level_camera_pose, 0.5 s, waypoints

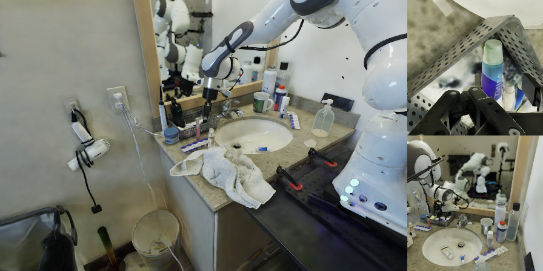R 0 466 907, -20 96 -22, -5 -23 -97, 52. Camera 512, -1 52 85, 100 1 0
R500617477480596478495477403052

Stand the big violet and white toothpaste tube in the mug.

R497622478481596481495479402052
